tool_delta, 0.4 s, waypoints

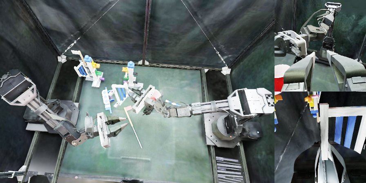R -37 708 336, -80 16 58, -59 -5 -81, 12. L -42 679 167, 94 -18 29, 25 -21 -94, 22. Camera 984, 1 91 42, 100 -1 0

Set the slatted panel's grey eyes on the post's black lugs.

R529494443529493501488 L497456487525510515499
